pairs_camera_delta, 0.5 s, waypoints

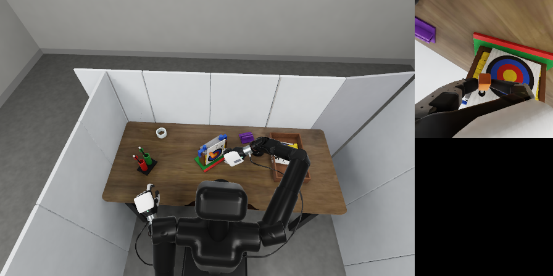R 126 93 1301, -27 -17 95, -74 67 -9, 16, tips -5 125 180, -4 159 176, -14 122 115, -33 124 111, -52 127 109. L -279 273 1180, 15 -41 90, -44 -84 -31, 25, tips 9 120 180, 7 165 176, 17 124 115, 36 124 110, 55 128 108. Camera 1253, -1 -57 -82

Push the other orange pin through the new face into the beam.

R: position x=-3 y=-8 z=-3 rotation rx=+0.2 ry=-0.2 rz=+0.3 grip=-16 thumb thumb_x=+0 thumb_y=+0 thumb_z=+0 index index_x=+0 index_y=+0 index_z=+0 little little_x=+0 little_y=+0 little_z=+0 | L: position x=+0 y=+0 z=+0 grip=+6 thumb thumb_x=+0 thumb_y=+0 thumb_z=+0 index index_x=+0 index_y=-1 index_z=+0 ring ring_x=+0 ring_y=+0 ring_z=+0
